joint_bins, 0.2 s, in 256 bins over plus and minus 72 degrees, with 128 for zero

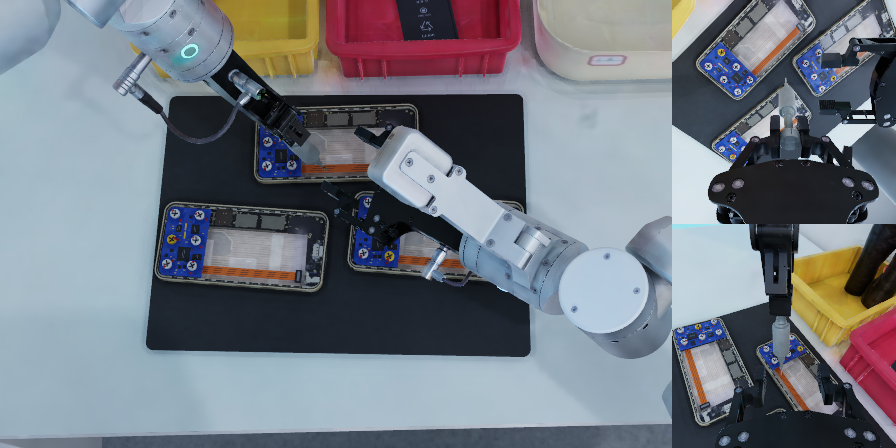R joints 24 30 -49 -105 21 25 10, 455 55 112, 55 75 -37, 83 -52 20, 47. L joints -116 26 131 -78 -116 58 -17, 477 116 153, 0 -28 -96, -63 -74 22, 15. Camera 154 -1 861, 32 9 -94, 4 -100 -8

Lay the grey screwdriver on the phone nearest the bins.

124 127 128 122 126 130 121 165 128 131 127 125 130 126 125 0
